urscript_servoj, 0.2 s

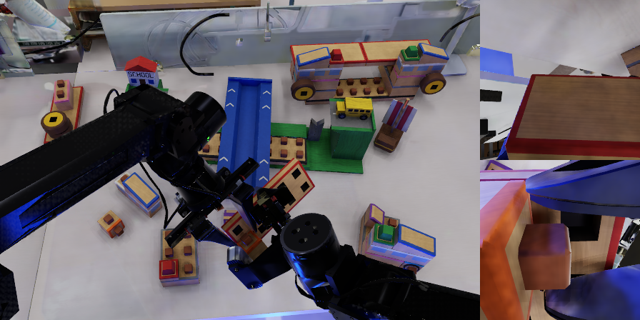R joints 51 75 36 9 28 -97, 295 -64 136, 82 31 -49, 29 51 81, 63. L joints -37 112 97 -70 40 -74, 245 -17 141, -37 -56 -74, 65 -73 23, 33. Camera -2 0 710, 56 -2 -83, -2 -100 1
servoj([0.8969, 1.3141, 0.6213, 0.1559, 0.4838, -1.7000]) # right
rq_move(72) # right
servoj([-0.6395, 1.9573, 1.6874, -1.2258, 0.7052, -1.2849]) # left
rq_move(158) # left

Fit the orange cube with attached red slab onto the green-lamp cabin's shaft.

rq_move(189) # right
servoj([-0.6397, 1.9563, 1.6855, -1.2164, 0.6964, -1.2825]) # left
rq_move(159) # left
